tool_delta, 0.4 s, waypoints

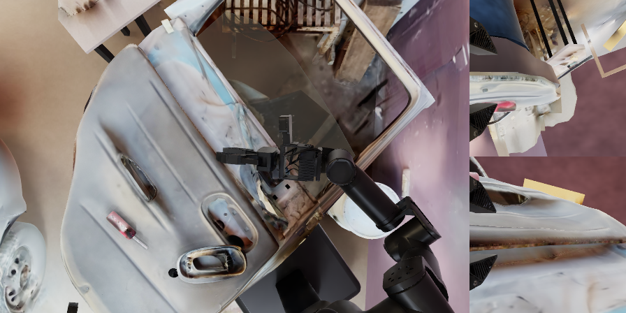R -35 1158 67, -95 29 10, 31 91 26, 50. L -453 1133 -365, 12 19 97, 35 -92 14, 59. Camera 1321, 0 100 5, 100 0 0

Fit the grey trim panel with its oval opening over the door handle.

R500501542500500500499 L502505567500500500499
